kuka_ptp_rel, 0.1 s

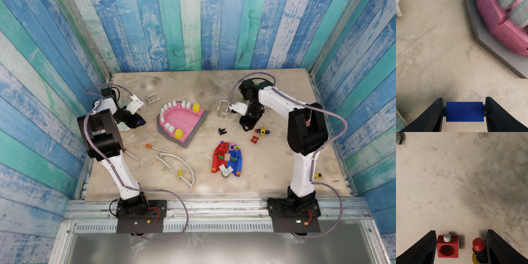R joints 22 117 91 -64 0 -32, 358 -160 55, -1 1 -100, 81 -59 -1, 45. L joints 18 113 77 -44 31 59, 403 348 46, 31 -44 -84, -69 -71 12, 39. Camera -176 59 924, 50 1 -86, -1 -100 -2

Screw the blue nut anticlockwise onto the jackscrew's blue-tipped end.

R: PTP_REL {A1 -0.29, A2 -1.92, A3 -2.11, A4 0.18, A5 -0.02, A6 -0.52}
R: GRIP(46.3)
L: PTP_REL {A1 -0.50, A2 0.19, A3 0.91, A4 -1.38, A5 -1.67, A6 -1.08}
L: GRIP(27.9)
